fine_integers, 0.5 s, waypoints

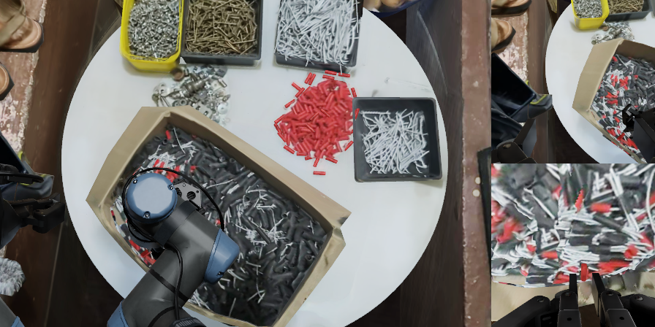R 358 156 132, -12 13 -98, -76 -65 0, 16. L 378 300 424, 48 -3 -88, -4 -100 1, 88. Camera 233 -46 1350, 24 3 -97, 11 -99 0
35778,15569,13197,-27792,12805,2462,1619,37831,30027,42357,30214,-478,7712,8756

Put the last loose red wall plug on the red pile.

34712,16357,10490,-27805,12803,2491,1579,37831,30027,42358,30214,-478,7712,8760
